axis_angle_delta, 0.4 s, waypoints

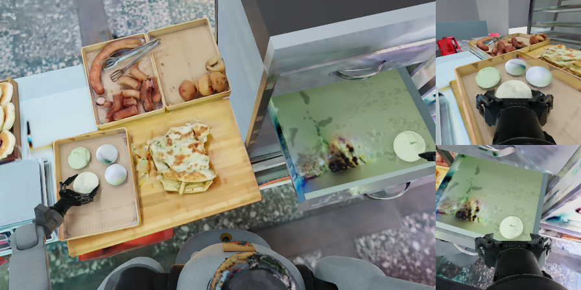R 338 -525 467, 30 16 -94, 48 -88 0, 102. L 344 558 36, 79 -36 -50, -42 -91 0, 101. Camera 91 46 1241, 31 0 -95, -1 -100 0

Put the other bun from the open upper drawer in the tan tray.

right position: 0.4 0.0 -0.8; rotation: 0.46 -0.87 -0.18 0.6; gripper: 10.1
left position: -2.7 1.2 4.3; rotation: -0.37 0.15 0.92 0.1; gripper: 10.1
